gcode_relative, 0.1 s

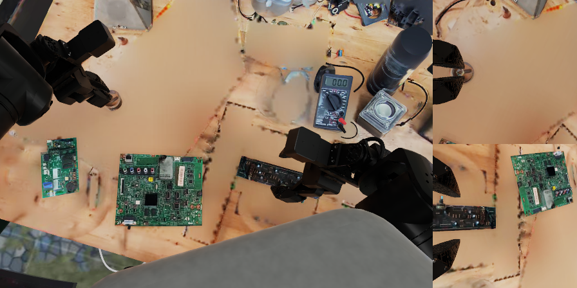R 344 -118 47, 17 49 -85, 95 -32 0, 65. L 528 241 50, 15 -30 -94, -90 -44 0, 10. Camera 149 16 964, 27 -1 -96, -3 -100 0

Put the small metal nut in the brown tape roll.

T1 G91 G1 X-0.3 Y0.2 Z-8.2 A0.0 B0.0 C0.0 S66.1
T2 G91 G1 X-0.1 Y-0.3 Z-5.2 A0.0 B0.0 C0.0 S0.0
